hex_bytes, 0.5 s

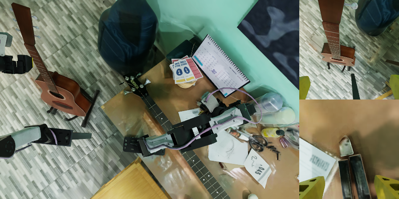R 273 1009 126, -30 90 32, 74 1 68, 58. L -493 747 274, 7 89 44, 99 -3 -11, 94. Camera 1044, 0 99 17, 100 0 0

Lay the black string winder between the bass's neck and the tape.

7DA8008A27FE7FD807647800800800800800800000
